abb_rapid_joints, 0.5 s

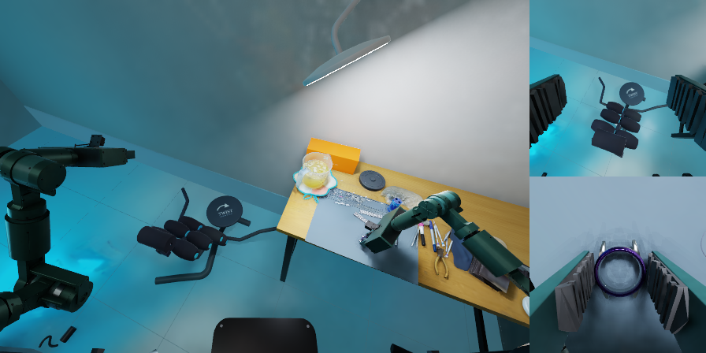R joints -90 55 83 -96 42 78 -23, 425 -379 24, 15 18 -97, 73 -68 -1, 39. L joints 57 79 -85 -117 0 103 -17, 551 449 340, 74 -2 -67, -3 -100 0, 80. Torso joints 60. Base. Camera 59 1 830, 64 0 -77, 0 -100 0
T_ROB_R: MoveAbsJ [-90.4,54.5,83.1,-96.1,41.9,78.2,-23.0], vmax, fine, tool0;
T_ROB_R: g_MoveTo 39.2;
T_ROB_L: MoveAbsJ [57.0,79.2,-85.4,-116.7,0.3,102.8,-16.9], vmax, fine, tool0;
T_ROB_L: g_MoveTo 80.0;
Set_torso [59.6];
Set_base [0.0,0.0,0.0];

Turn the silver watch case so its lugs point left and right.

T_ROB_R: MoveAbsJ [-88.4,51.4,80.2,-91.9,47.9,76.4,-37.7], vmax, fine, tool0;
T_ROB_R: g_MoveTo 27.8;
